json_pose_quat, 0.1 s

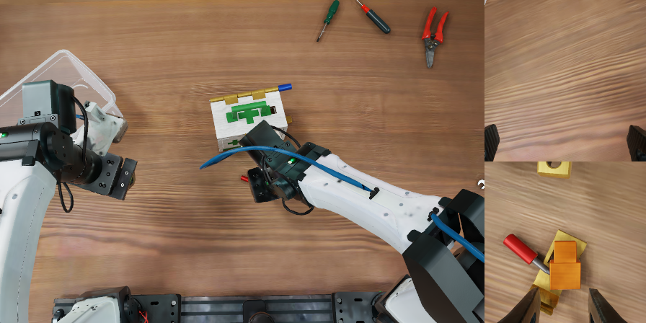R 254 -29 36, 18 14 -97, 27 -96 -9, 32. L 249 268 148, 16 -5 -99, -31 -95 0, 86. Camera 62 27 786, 31 0 -95, -2 -100 0
{"right": {"position": [0.254, -0.029, 0.036], "rotation": [0.060, -0.985, -0.131, -0.099], "gripper": 0.032}, "left": {"position": [0.249, 0.268, 0.148], "rotation": [0.013, 0.984, -0.156, 0.084], "gripper": 0.086}}

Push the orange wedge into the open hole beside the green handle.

{"right": {"position": [0.260, -0.029, 0.025], "rotation": [0.067, -0.985, -0.132, -0.094]}}
